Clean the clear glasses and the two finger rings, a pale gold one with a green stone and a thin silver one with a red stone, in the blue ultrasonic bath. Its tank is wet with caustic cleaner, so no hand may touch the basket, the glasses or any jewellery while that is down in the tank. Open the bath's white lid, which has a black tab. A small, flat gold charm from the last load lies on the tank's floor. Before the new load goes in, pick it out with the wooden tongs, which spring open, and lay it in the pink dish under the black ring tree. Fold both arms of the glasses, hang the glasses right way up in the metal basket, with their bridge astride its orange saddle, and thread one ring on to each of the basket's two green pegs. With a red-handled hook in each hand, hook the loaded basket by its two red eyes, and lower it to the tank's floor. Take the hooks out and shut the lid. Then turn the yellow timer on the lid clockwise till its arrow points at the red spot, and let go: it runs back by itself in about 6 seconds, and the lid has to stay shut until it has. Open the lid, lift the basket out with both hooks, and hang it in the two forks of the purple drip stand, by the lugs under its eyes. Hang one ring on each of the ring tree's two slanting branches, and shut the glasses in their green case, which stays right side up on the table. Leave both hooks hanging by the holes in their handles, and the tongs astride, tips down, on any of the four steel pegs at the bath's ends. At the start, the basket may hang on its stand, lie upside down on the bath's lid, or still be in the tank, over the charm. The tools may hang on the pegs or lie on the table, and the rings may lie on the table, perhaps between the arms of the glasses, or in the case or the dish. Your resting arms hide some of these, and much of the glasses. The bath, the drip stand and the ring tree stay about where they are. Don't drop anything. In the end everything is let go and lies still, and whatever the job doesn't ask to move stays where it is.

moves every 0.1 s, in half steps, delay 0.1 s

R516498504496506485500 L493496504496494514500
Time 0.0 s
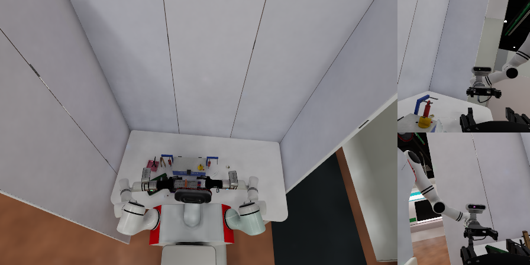C557 R499805355400491501499519598062e571781313 L478809355600499508507478403062e415778311

R531496508490512472500 L484494509491490527500
R541500507491518467500 L481494507494486531500
R541504507488516466500 L482494509492486531500
R542502509488516466500 L482494509492486531500e483498449
R542502509490516465500e542486457 L480494510493488533500e474492459
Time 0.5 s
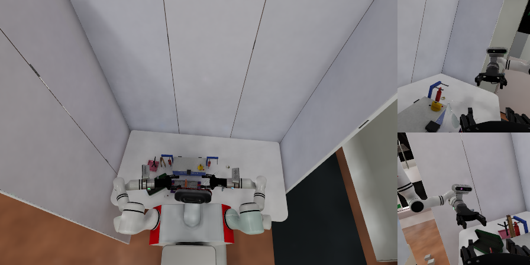C557 R508803357403520512517527595062e577782298 L474806358595526517524472407062e415781297

R543502511490516463500e547480466 L477494508491488534500
R544500510490516463500 L477494508491488534500
R544500510492514465500 L479494508491488534500
R546500510490514465500 L480494510493488533500
R545498512490514463500 L480494510493490533500e465482516
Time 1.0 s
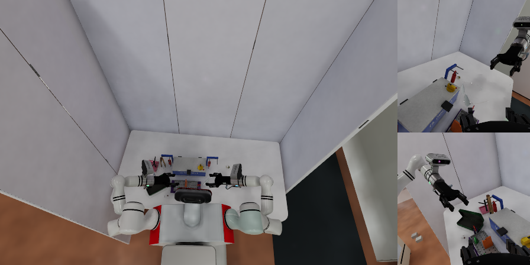C557 R517803359414547520537528589062e585778293 L469805360582552523542472413062e410779294

R543496513492514463500 L478492510493490533500e461478530
R544496510492514463500 L478492510493490535500
R544496510492514463500 L479492508491490536500
R545496512492512463500 L479492508491490534500
R545496512492512465500 L478490510493492533500
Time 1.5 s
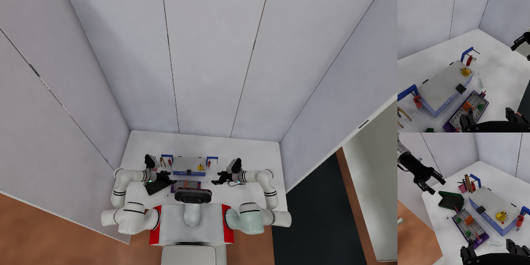C557 R528801362439576524559522578062e595769303 L464803363558577525560479423062e403773306

R544494510492512465500 L478490510493492533500
R543494511490512463500 L478490510493490535500
R539492512492510465500 L480492510493492533500
R532492512494506471500 L484490509495494526500e491440571
R527494509496506478500 L486492508495494520500e484438552
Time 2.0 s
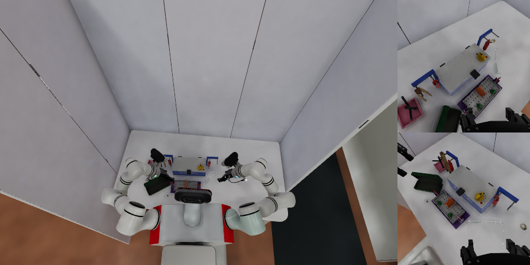C557 R537800364464591522571511570062e599759319 L459801364535591522571490430062e402764324

R517496508499504488500 L489496505497498513500
R514496504497502488500 L493496504497498511500
R515498502497504488500e506462523 L492498502497498511500
R514496504499504488500e510458520 L491496505497498511500e489456526
R516496504497504488500 L491496505497496511500e484448525
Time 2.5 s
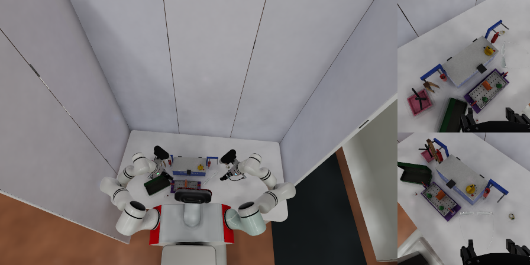C557 R542800365477595520575504566062e598751328 L457800365523595520574496433062e401754334

R514494506497504488500 L489496505497496511500
R514496504497504488500 L493496504497496511500
R507498502498502492500e501476512 L494498502498498507500
R504498501e507482502 Le493484504
Le489486499
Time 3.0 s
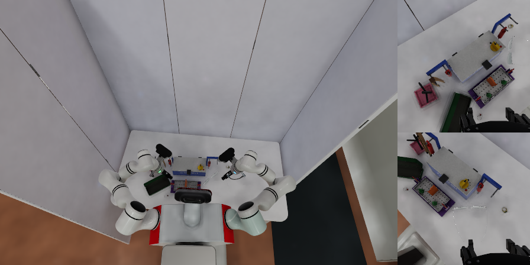C557 R544799365485597518577500564062e598746332 L455799366516597518576500435062e401747338

hold
hold
hold
hold
hold
hold
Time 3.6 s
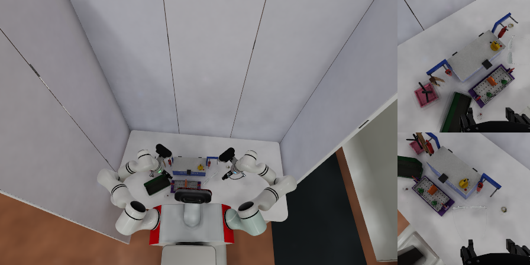C557 R545799365485597518577500564062e598745332 L455799366516597518576500435062e400746338

hold
hold
R481516505507498509460 L493512519506488498472
R463530510513494515460 L483522536512474499472
R453542509514494519460 L477530544516470498482
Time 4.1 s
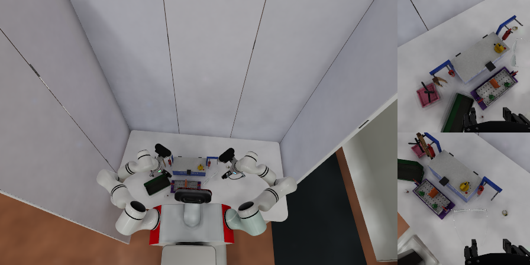C557 R541801367479595523576501566031e599749328 L453801370514596524582502443038e399748336

R449544510516494520469 L479532545515472496500
R445548511516494520481 L478534546513472496500
R445548511514494519495 L479532545513476496500
R452540507511494516500 L483526536510482497500
R451540510511496516500 L483524534509482495500
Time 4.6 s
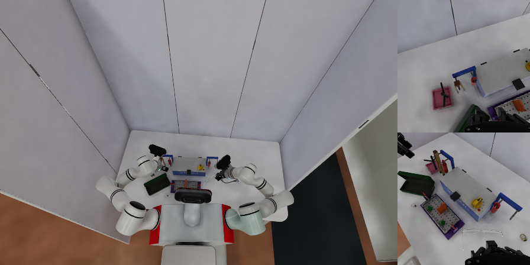C557 R529811370464588533571503570000e597762316 L448808381510592538592506462035e397754330

R447544513513496515500 L484526538511480495500
R445546511513496515500 L481528536511480495500
R445544511513496515500 L484526533511482495500
R443546512513496515500 L483524534511480495500
R443544512513496515500 L486524531510480493500
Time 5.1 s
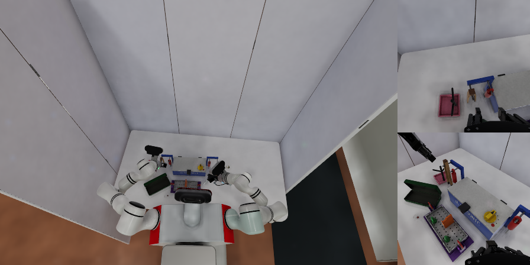C557 R516823373452578540567503574000e591773304 L444814391506587548598505479035e397760324

R443542512513496517500e458534454 L485522529510482493500
R443542512513496517500e459530457 L487522527511482495500
R443542510513498517500 L487520527511482495500
R445538511516496518500 L496512514507490496500
R451532510513496517500 L499504502
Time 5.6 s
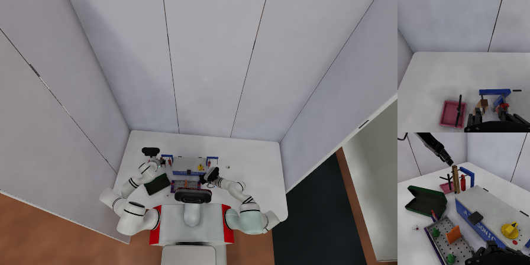C557 R501835377439563548562501578000e583780295 L440819398502582557600501495035e399766318

R461526511511498516500
R465516508510498514500
R475514507509500510500
R481512505508500506500
R483510505506498507500
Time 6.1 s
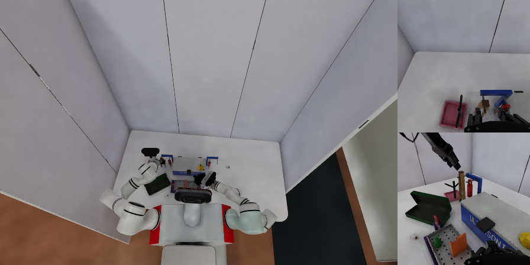C557 R494841379433554551561501579000e582780297 L440819398502582557600501495035e400767317

R485508504504498505500
R491508505503500503500
R488506501505498505500
R490508501
R486504502498502509500
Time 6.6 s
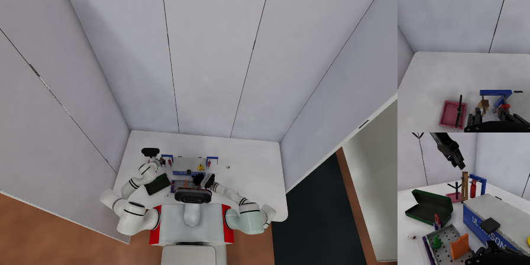C557 R492843380430549553560499580000e582780300 L440819398502582558600500495035e400767317

R487502497
R490502494497502505500 Le493492506
R493500496 Le493492506
hold
hold
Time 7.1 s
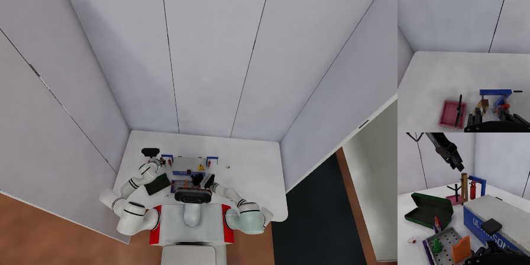C557 R490844380429547553560500580000e578782299 L440819398502582557600500495035e399766318

hold
R480512512
R461522525
R462488521
R474456509
R499438513503496497500
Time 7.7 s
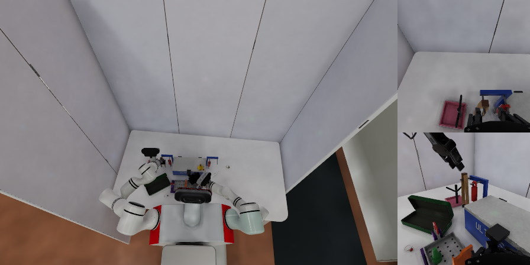C557 R484844383429547552561503579000e574783302 L440819398502582558600500495035e399766318

R510424520507496496500
R509420526509496493500e499504482
R507428525
R501432533
R500432544
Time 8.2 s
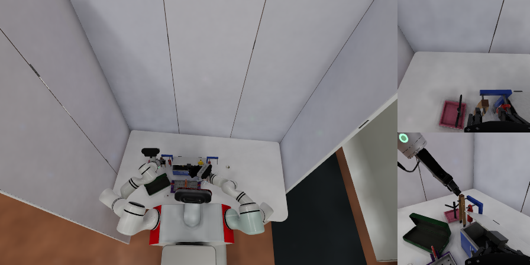C557 R485826388429547552560501580000e579780305 L440819398502582558600500495035e399766318

R499438556
R501444564
R503460562
R501472554
R502482543
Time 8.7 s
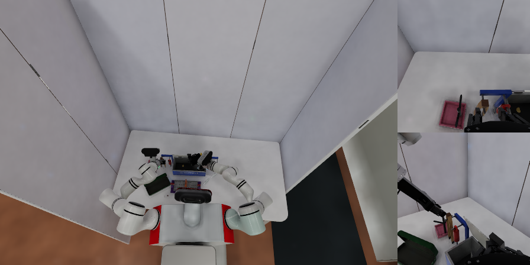C557 R486813403429547552559500580000e578776318 L440819398502582557600500495035e399766318

R500486529
R501490525
R500492523
R503492524
R501492518
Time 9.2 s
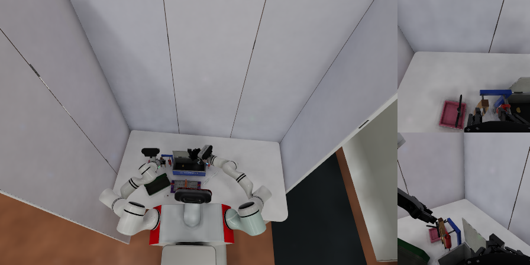C557 R486811410429547552559500581000e577773324 L440819398502582557600500495035e399766318

R501494512
R499496513
R502496514
R500494516
R500494516
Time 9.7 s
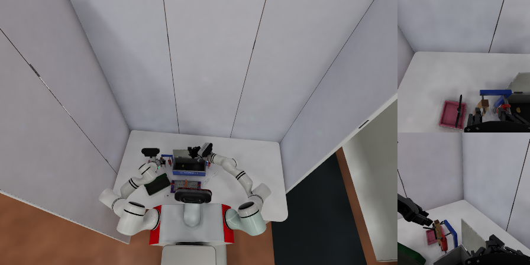C557 R486810413429547552559500581000e576772327 L440819398502582557600500495035e399766318

R501496510
R501496504
hold
hold
R518490489 L500520500
R533480476499502498500 L500540500
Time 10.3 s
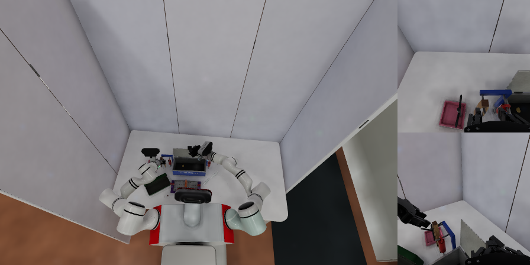C557 R486809413428547552559500581000e578770328 L440820398503581558600500495035e399766317

R551496473490504486500 L497552497
R560512477483504478500 L498550499
R567516479482504474500 L499530498
R569518479482504472500 L499512498
R571520478482504474500
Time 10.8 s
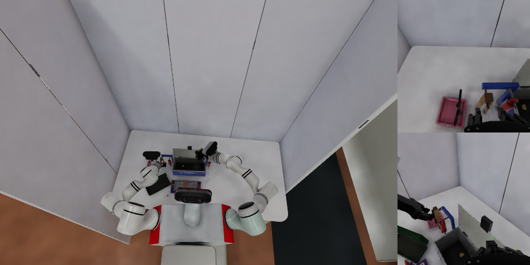C557 R501811406440565546562502578000e585765328 L440829398502582558600500495035e400769314

R569518481483504476500
R548514486489504482500
R538508487490502486500e503488510 Le491490505
R537510485489502484500 Le490490507
R536510488490504486500
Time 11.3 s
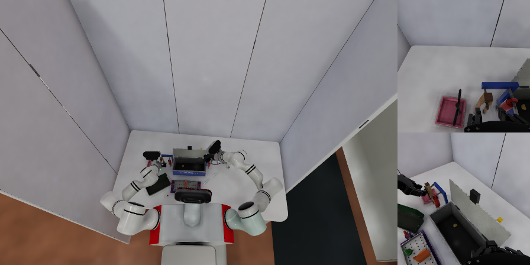C557 R513814402451578540565502576000e588760331 L440829398502582558600500495035e400768314

R527506492493502490500
R523506492493502490500
R519506493493502490500
R515506494495500491500
R513504496496502493500
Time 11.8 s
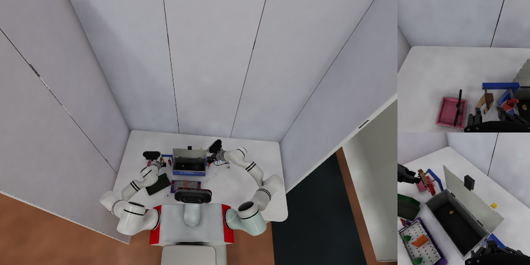C557 R519816400460584535567501574000e588757334 L440829398502582558600500495035e399768315

R513504496494502493500 Le491490507
R514504498496500493500 Le490488507
R513504496496500493500
R509502495
R504500499
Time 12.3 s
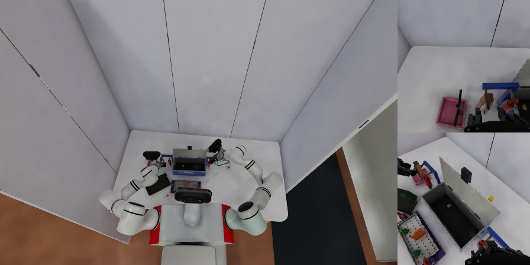C557 R522817399465588532568500574000e588755336 L440829398502582558600501495035e398766316

hold
hold
hold
hold
hold
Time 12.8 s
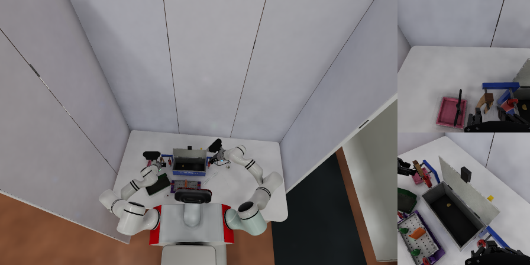C557 R522817399465588532567500574000e588754336 L440829398502582558600500495035e398766316

L501514510
L501526518
L502522514
L503518512499502498500
L503518512
L503516512
